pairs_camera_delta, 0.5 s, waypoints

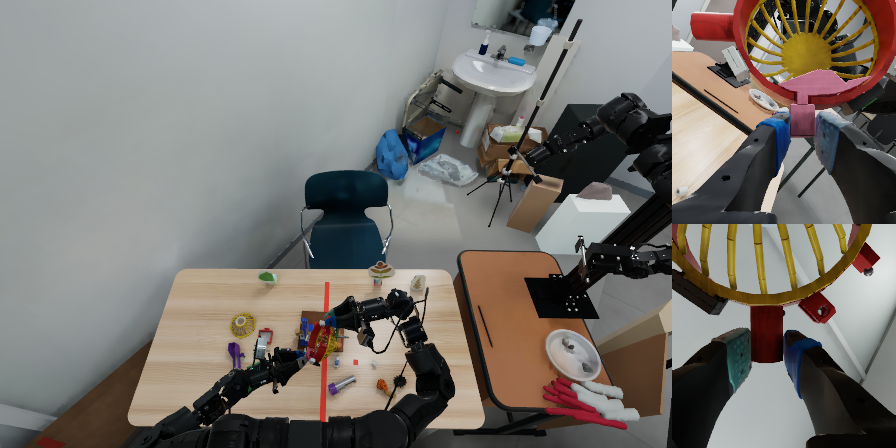R -23 250 861, -98 18 -12, 17 30 -94, 16. L -85 362 895, 93 -36 3, 15 29 -95, 14. Camera 1273, -1 -62 -78

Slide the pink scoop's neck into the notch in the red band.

R: position x=+1 y=+0 z=+0 rotation rx=+0.0 ry=+0.0 rz=+0.3 grip=-16 | L: position x=+3 y=+1 z=+0 rotation rx=-0.2 ry=+0.3 rz=-0.3 grip=-14
